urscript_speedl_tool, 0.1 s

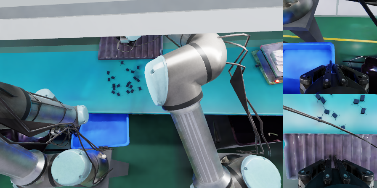R -144 839 676, 1 99 10, -100 0 4, 12. L -445 943 178, 9 93 -34, -100 7 -7, 5. Camera 867, -9 92 39, 100 9 0

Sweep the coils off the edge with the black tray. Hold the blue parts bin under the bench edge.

speedl(in_tool([0.061, -0.001, -0.006, 0.04, -0.04, 0.00]), a=5) # right
rq_move(255) # right
speedl(in_tool([0.005, -0.060, 0.005, -0.02, 0.01, 0.06]), a=5) # left
rq_move(254) # left
